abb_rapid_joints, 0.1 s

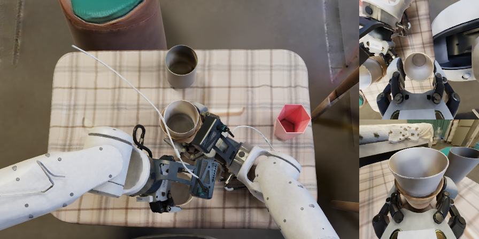R joints -79 -81 64 -43 -105 -32 -39, 432 15 56, 54 84 -9, 84 -54 0, 90. L joints 51 -58 -8 -97 56 -34 -38, 276 8 108, -8 -50 -86, -98 18 -1, 72. Camera 165 11 1042, 27 0 -96, 0 -100 0
T_ROB_R: MoveAbsJ [-79.3,-81.2,64.0,-43.3,-104.6,-31.7,-38.6], vmax, fine, tool0;
T_ROB_R: g_MoveTo 90.4;
T_ROB_L: MoveAbsJ [50.7,-57.5,-7.9,-96.5,56.4,-33.7,-37.9], vmax, fine, tool0;
T_ROB_L: g_MoveTo 72.1;

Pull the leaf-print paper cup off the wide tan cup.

T_ROB_R: g_MoveTo 89.3;
T_ROB_L: MoveAbsJ [51.6,-59.1,-7.0,-93.2,58.7,-33.8,-35.4], vmax, fine, tool0;
T_ROB_L: g_MoveTo 69.9;
